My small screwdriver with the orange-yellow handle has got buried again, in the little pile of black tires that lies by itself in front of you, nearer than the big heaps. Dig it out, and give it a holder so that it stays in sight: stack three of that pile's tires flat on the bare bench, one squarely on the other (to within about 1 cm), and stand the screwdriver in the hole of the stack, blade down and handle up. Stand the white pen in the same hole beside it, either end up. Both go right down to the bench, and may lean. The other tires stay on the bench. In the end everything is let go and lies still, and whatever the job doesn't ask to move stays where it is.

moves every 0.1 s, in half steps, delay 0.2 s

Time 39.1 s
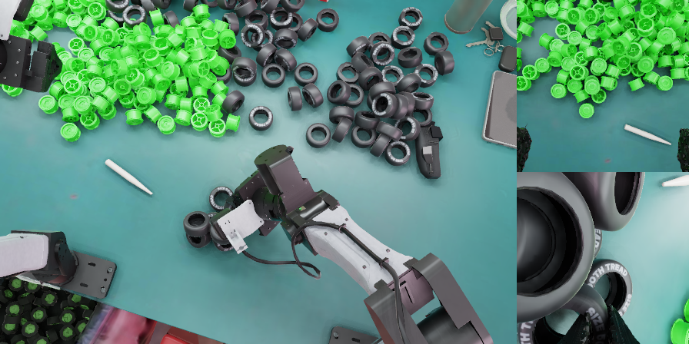C573 R486729305435573521457441569011 L414665344513590542596499473094

R504440512508504501490
R505418505504506499490
R508402501502506498490
R513384490495510491490
R517376480488514483490
R532394439478518475490
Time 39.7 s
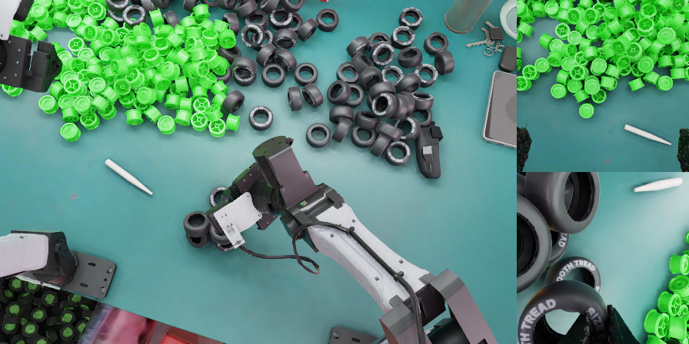C573 R485718307435572524459440568011 L414665344513590542596499473094

R550416405472522469490
R565468384469522466490
R570504388469522466490
R569524398473520467490
R559526426480518474490
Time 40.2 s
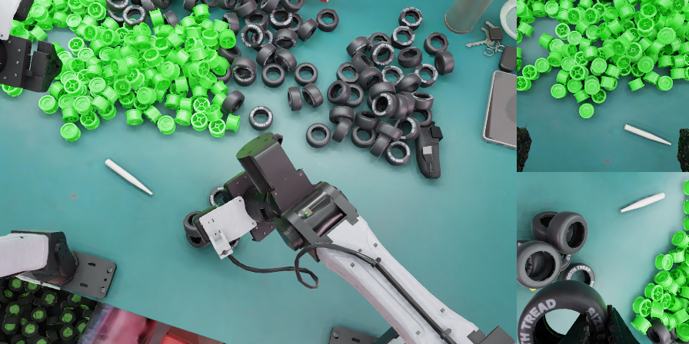C573 R487699294445581520457453577011 L414665344513590542596499473094

R555546432480518474490
R552558437480520472490
R550568433480518472490
R540578452482518474490
R531580476487518480490
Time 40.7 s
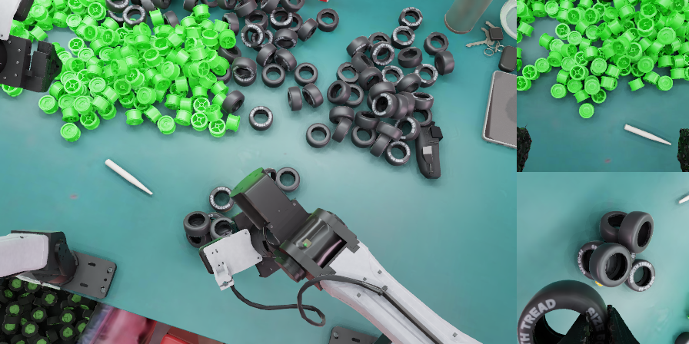C573 R493707280459591512458470586011 L414665344513590542596499473094

R521580493492518483490
R510566501496514488490
R508558503496510488490
R508548503497506490490
R512548502496506488490
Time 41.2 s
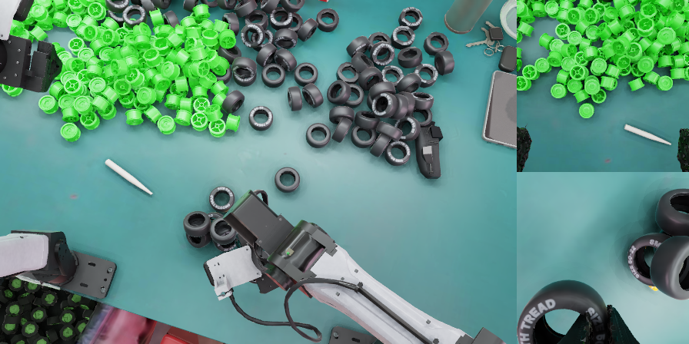C573 R496718276469595507462481590011 L414665344513590542596499473094

R516546498496504488490
R518538496496504488490
R518534496496502488490
R518534496496502488490
R519534493496500486490
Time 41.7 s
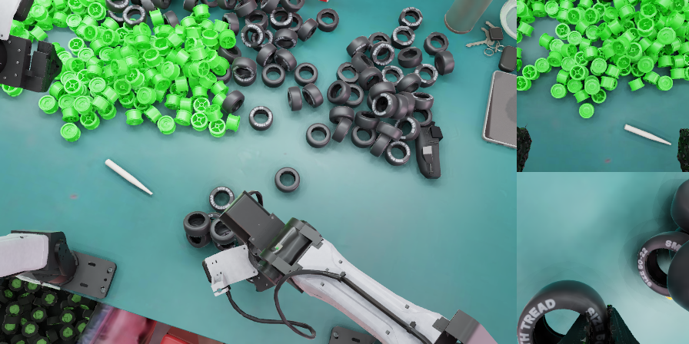C573 R495725276473596504463486592011 L414665344513590542596499473094

R519532493496500486490
R519530493496500488490
R518522496497500490490
R518516496499500492490
R518514496499500494490
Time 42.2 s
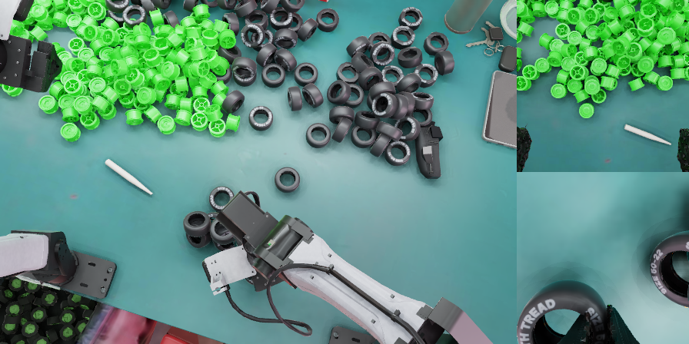C573 R496728276476597501463490592011 L414665344513590542596499473094

R516512496499500494490
R516512496499500494490
R516512496499500494490
R516512496499500494490
R516512496499500494490
R516512496499500494490
R514510498
R510506499
R506504501
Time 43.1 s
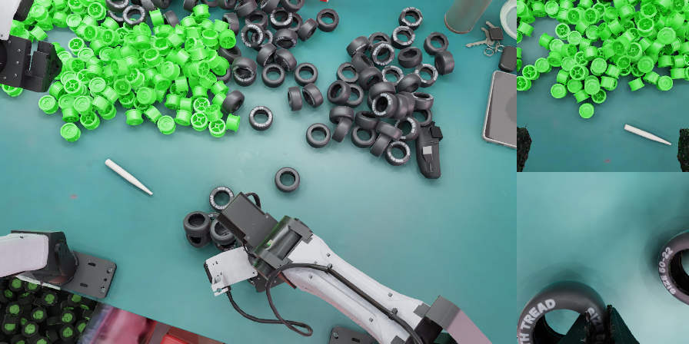C573 R497729275478598501463491592011 L414665344513590542596499473094

R506504499
R504502501
R504502501
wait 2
R506514497497500494490
R507528495493500491490
R509532495492500489490
R509530495493500491490
R504516497
